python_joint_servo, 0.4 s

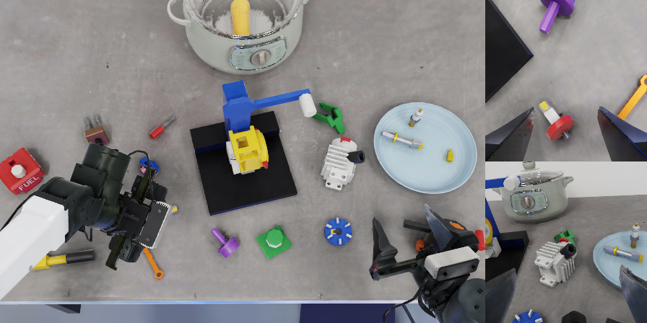R joints 4 0 1 -10 -11 6, 232 -253 131, 95 25 -21, 23 -96 -14, 88. L joints -21 82 50 -40 19 94, 253 146 66, 13 -41 -90, -86 41 -31, 56. Camera 2 6 878, 41 -1 -91, -2 -100 0
right.servo_j([0.069, -0.008, 0.015, -0.178, -0.197, 0.113])
right.gripper.move(0.088)
left.servo_j([-0.365, 1.423, 0.865, -0.692, 0.327, 1.648])
left.gripper.move(0.056)

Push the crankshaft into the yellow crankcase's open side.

left.servo_j([0.008, 1.437, 0.705, -0.576, 0.737, 1.453])
